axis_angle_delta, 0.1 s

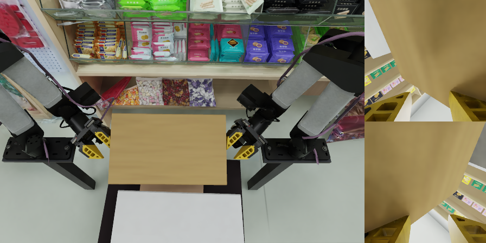R -25 -188 574, -71 70 -9, -62 -68 -38, 35. L -21 186 565, -70 -70 -14, 61 -69 38, 36. Camera -276 -25 1260, 45 -2 -89, 0 -100 2

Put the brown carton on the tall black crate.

right position: 2.8 1.7 0.0; rotation: -0.31 -0.94 -0.14 11.5; gripper: 3.7
left position: 2.4 -1.6 0.3; rotation: 0.18 -0.98 0.07 8.8; gripper: 3.7
